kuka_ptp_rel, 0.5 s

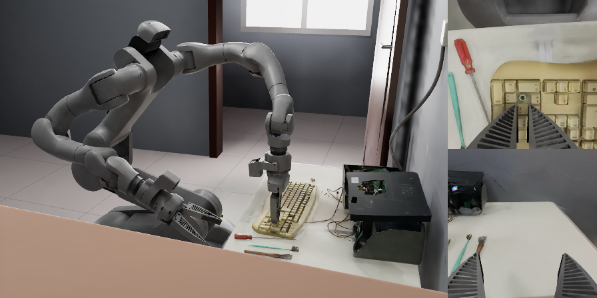R joints -115 3 31 -154 19 -26 18, 344 -358 133, 90 0 -43, 0 -100 0, 119. L joints -50 3 126 -74 -7 -25 -57, 464 -57 46, 0 0 -100, 2 100 0, 14. Base. Camera 789 -1496 831, -31 89 -34, 94 34 0

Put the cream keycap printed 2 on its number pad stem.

L: PTP_REL {A1 -3.57, A2 3.18, A3 -0.63, A4 -4.30, A5 -2.14, A6 0.42, A7 -1.46}
L: GRIP(22.3)
